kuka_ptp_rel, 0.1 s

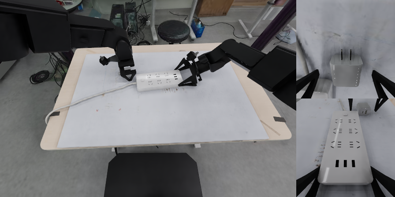R joints -56 29 65 -51 -12 73 -19, 590 -116 21, -12 84 -54, 99 14 0, 84. L joints 81 -21 -113 63 -102 30 58, 627 126 22, -1 -1 -100, 97 23 -1, 99. Torso joints 120. Base. Camera 217 27 469, 50 0 -87, 0 -100 0

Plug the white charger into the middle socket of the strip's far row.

R: GRIP(64.6)
L: PTP_REL {A1 -0.11, A2 0.00, A3 0.00, A4 0.00, A5 0.00, A6 -0.15, A7 0.00}
L: GRIP(100.0)
